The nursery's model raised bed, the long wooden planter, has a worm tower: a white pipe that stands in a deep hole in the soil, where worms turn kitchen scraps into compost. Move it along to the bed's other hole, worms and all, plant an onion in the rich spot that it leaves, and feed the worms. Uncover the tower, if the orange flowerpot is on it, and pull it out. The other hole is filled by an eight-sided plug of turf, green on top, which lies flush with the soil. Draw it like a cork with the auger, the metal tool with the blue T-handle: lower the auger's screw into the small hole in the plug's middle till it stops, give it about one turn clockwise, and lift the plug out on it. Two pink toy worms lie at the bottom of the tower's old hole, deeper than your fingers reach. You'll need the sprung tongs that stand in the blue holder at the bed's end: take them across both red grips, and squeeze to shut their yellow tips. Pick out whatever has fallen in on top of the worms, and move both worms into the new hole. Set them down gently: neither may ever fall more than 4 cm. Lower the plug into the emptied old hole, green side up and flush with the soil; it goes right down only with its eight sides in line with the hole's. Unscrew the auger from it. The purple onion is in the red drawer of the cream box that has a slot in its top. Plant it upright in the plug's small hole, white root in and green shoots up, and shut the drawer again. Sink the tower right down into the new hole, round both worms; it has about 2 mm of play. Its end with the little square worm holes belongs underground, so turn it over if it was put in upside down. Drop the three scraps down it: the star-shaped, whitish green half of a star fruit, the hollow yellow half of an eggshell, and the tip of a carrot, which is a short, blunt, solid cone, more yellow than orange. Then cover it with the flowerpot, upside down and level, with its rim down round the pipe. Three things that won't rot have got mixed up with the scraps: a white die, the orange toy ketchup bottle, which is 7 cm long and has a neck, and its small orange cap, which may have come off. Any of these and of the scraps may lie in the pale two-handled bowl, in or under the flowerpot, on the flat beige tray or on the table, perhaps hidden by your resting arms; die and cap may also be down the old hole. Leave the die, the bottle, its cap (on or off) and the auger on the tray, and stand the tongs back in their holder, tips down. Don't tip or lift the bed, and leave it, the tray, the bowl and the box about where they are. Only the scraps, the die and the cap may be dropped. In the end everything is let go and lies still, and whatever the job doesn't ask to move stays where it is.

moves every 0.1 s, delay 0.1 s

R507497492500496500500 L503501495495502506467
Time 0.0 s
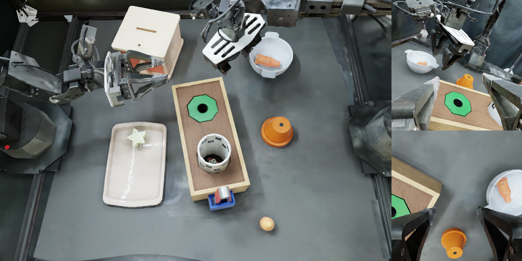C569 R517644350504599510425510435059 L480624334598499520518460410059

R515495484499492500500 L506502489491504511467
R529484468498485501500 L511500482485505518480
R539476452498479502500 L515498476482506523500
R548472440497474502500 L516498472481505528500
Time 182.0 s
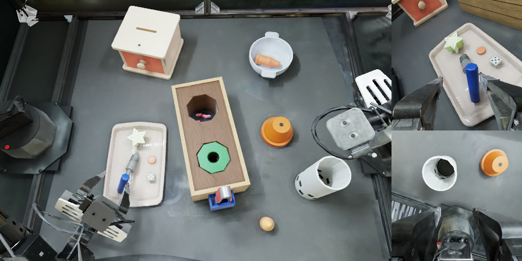C569 R569623292499600500535501406045 L448657286524548584581538455049

L505483582480492498500
L504487584481492497500
L503494581482492495500
L503499579484491493500
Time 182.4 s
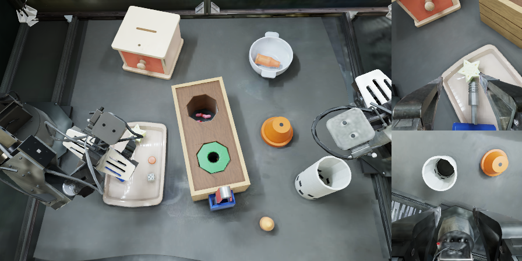C569 R569623292499600500535501406045 L451652314517567572586526455049

L503505574486490492500
L503509571488489492500
L504511568489489492500
L504512565490489491500
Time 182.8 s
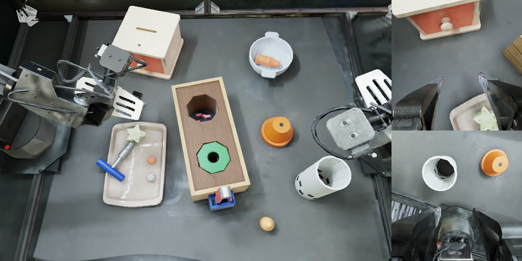C569 R569623292499600500535501406045 L452653340515578561593510465049

L502510551492492493500
L501509537494495495500
L501506518497498499500
L502504507
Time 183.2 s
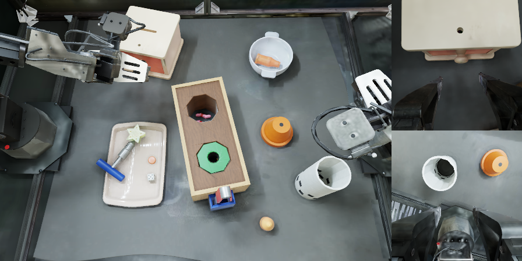C569 R569623292499600500535501406045 L453656357515582555597499474049

L503501502
L504500502
L504499502
L504500502
L504500502
L504499502
L504499502
L503499502
L503499502
L503500503
L504499502
L506507508
L509516513
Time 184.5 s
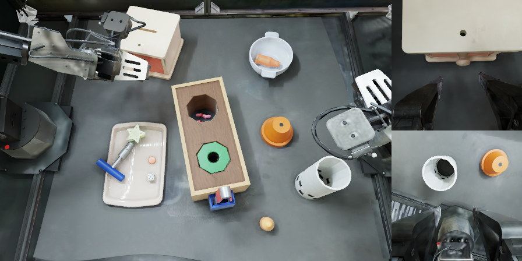C569 R569623292499600500535501406045 L453657358515582555597500475049

L508522518
L508521519
L505513514
L503506507
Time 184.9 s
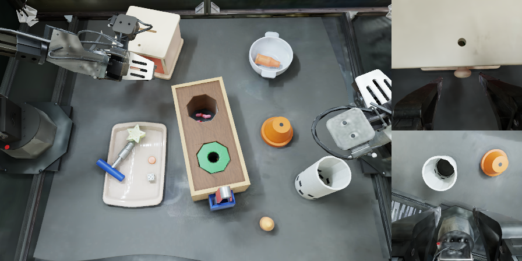C569 R569623292499600500535501406045 L455664362515582555597500474049

L503501504
L501501503
L502500503
L502500503
L502501503
L502500503
L502500503
L501500503
L501500503
L501500503
L502500502
L501500503
L502500503
L502499502
L502499503500500499460
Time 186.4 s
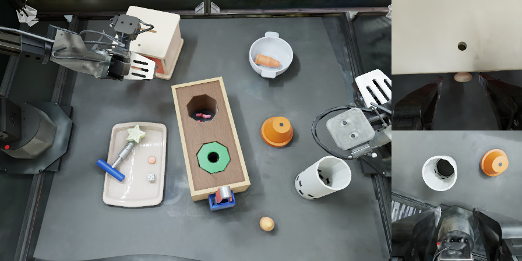C569 R569623292499600500535501406045 L455665363515582555597500474049

L502500502500501499460
L501500503500500499472
L501500503500500500484
L500499503501500500484
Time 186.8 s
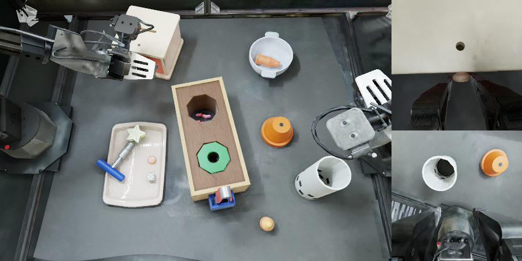C569 R569623292499600500535501406045 L455665363515582554596499474024

L500499503501500500484
L501500503
L501500503
L501500502
L501500502
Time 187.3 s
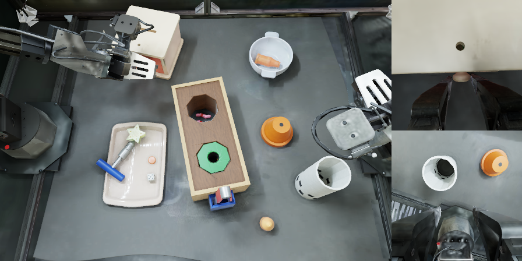C569 R569623292499600500535501406045 L455665363515582555597499474024

L501500502
L501499502
L498500493
L496500484
L493499472
L492499465
L490500462
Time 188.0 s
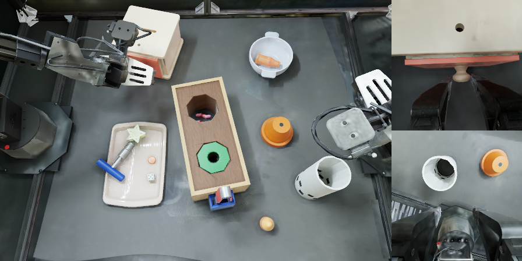C569 R569623292499600500535501406045 L454665358515582555597499474024

L490500462
L490500463
L490500465
L492500472
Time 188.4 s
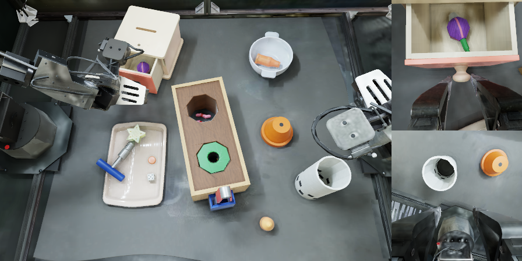C569 R569623292499600500535501406045 L450665345515582555597499474024

L494500478
L496500487
L498500493
L499500497
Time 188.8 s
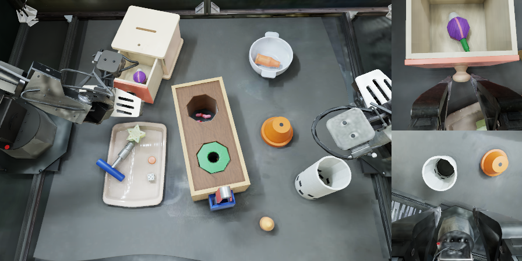C569 R569623292499600500535501406045 L448665339515582555597499474024

L499500498
L499500498
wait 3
L500500499500500500522
L499500499500500500522
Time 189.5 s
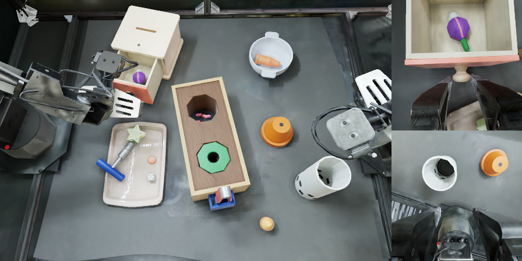C569 R569623292499600500535501406045 L448665338516582555597499474026

L499500499500500500517
hold
hold
hold
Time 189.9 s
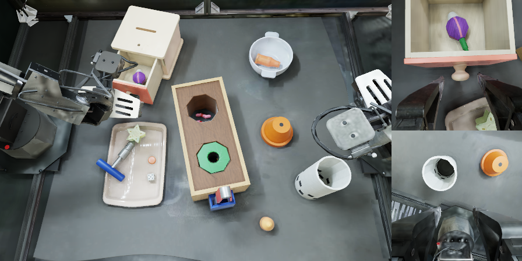C569 R569623292499600500535501406045 L448665338516582555597498474045

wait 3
L498493496
L497486490
L498476487499501501500
L501469487498500501500
L505464501493497503500
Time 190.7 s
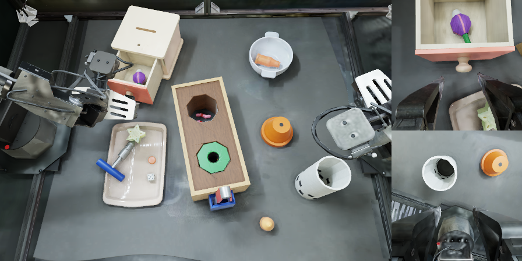C569 R569623292499600500535501406045 L446660335514583555597500474045

L508462515489495505500
L511465531484493505500
L512469537481493505500
L515483539479497501500
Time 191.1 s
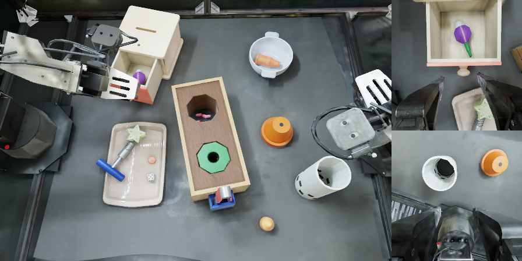C569 R569623292499600500535501406045 L447649340505590543597506477045

L515496538478500499500
L514503531482500497500
L513504524487500495500
L510500514493501496500
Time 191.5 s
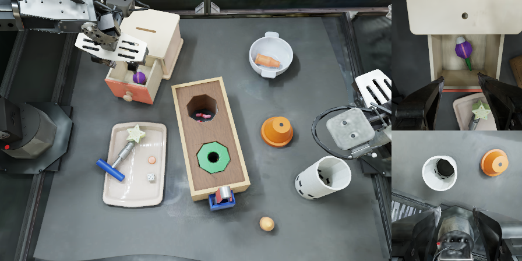C569 R569623292499600500535501406045 L450648352502598520597504476045

L508497508497500497500
L507496505
L506496505
L505496505
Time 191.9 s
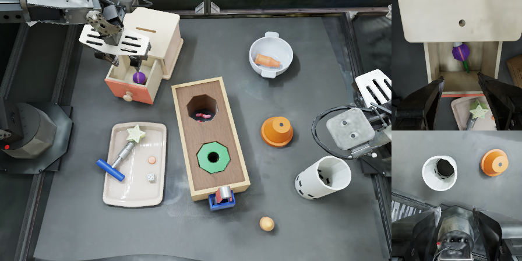C569 R569623292499600500535501406045 L451649353503599515597501475045

L505496506
L505496505
L505495506
L505496505
L505495506
L505496506
L505495506
L505496505
L506503509495500497500
L506510514490501497500
L506521517488501497500
L508527517488500497500
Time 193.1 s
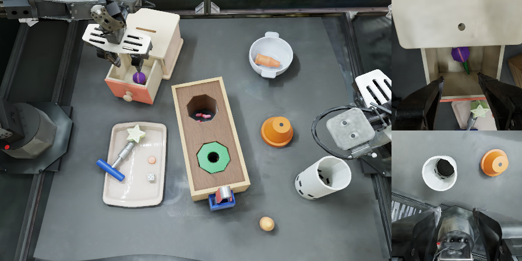C569 R569623292499600500535501406045 L451653354503600507596499473045

L509533511492500498500
L508536507497499498500
L508533504
L504530503
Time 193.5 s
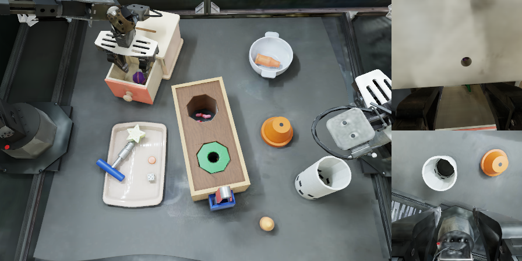C569 R569623292499600500535501406045 L453665357503600498596496473045

L503518503
L501509502
L500506500
L500505501
